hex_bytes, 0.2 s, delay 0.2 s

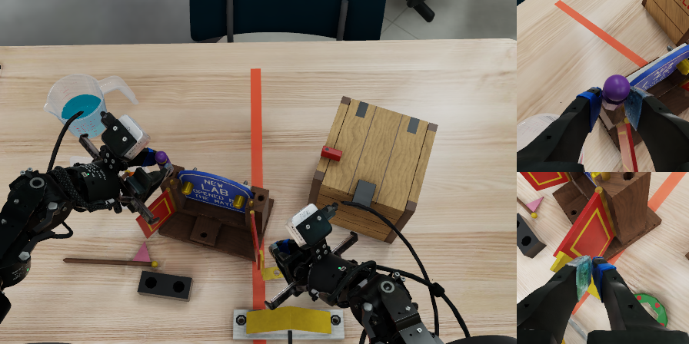R 26 767 238, -61 59 52, 74 21 64, 0. L -136 712 348, 62 57 54, 66 -1 -75, 19. Camera 865, 0 90 43, 100 0 0

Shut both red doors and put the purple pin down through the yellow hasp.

800800800800800800FFF7EA8038047E67F380FFFF
